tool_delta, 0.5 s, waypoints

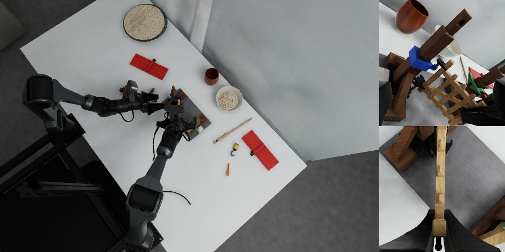R -54 1047 299, 2 88 47, 100 2 -7, 9. L -138 1001 376, 94 26 20, 33 -68 -65, 99. Camera 1132, 0 97 26, 100 0 0

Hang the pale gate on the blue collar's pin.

R506502494503492498491 L500500500500500500501
